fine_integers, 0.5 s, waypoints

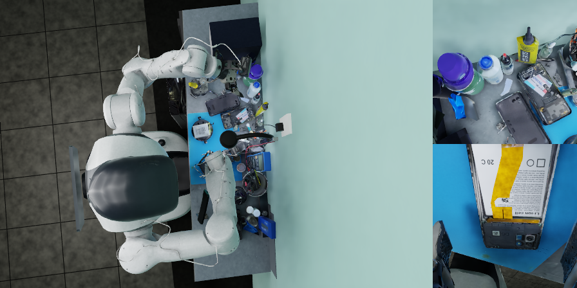R 302 32 51, 1 6 -100, 38 -92 -5, 98. L 456 344 338, 80 -22 -56, -28 -96 -3, 120. Camera 276 14 1510, 3 8 -100, 99 -12 2
30190,3230,5085,-30293,-6040,-327,9834,45596,34370,33829,26543,-4089,14133,12020

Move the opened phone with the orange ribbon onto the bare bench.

30264,3132,1670,-30387,-6033,-327,9762,45596,34370,33829,26543,-4089,14133,12020
